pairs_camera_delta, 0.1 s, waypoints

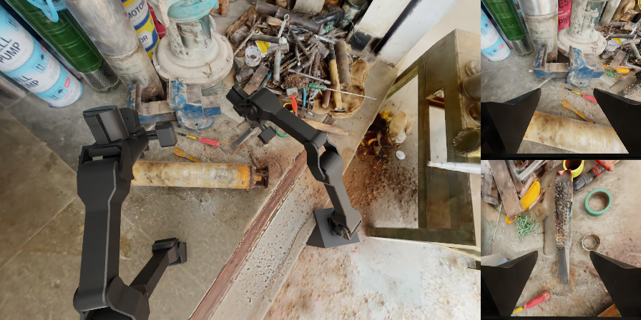R 57 -146 767, 7 0 100, 64 76 -5, 86. L -274 -89 549, -13 -48 86, 99 -14 7, 86. Camera 766, 3 -36 -93

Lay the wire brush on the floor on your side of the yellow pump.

R: position x=+22 y=-15 z=+86 rotation rx=-2.5 ry=+2.4 rz=-1.8 grip=+1
